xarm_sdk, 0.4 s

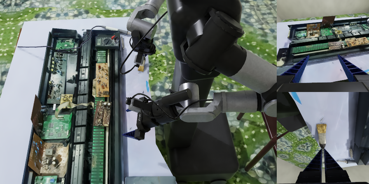R 132 -273 48, -8 -22 -97, 94 -34 0, 9. L 236 210 206, 79 -14 -60, -16 -99 2, 103. Camera 219 749 1183, -3 -57 -82, -100 6 0
right.set_servo_cartesian([131.7, -272.7, 47.9, 179.8, 13.3, 69.9])
right.set_gripper_position(76)
left.set_servo_cartesian([235.8, 210.3, 206.4, 177.9, -53.4, -7.7])
left.set_gripper_position(850)

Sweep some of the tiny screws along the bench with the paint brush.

right.set_servo_cartesian([145.2, -236.3, 46.8, 179.8, 13.2, 70.0])
right.set_gripper_position(0)
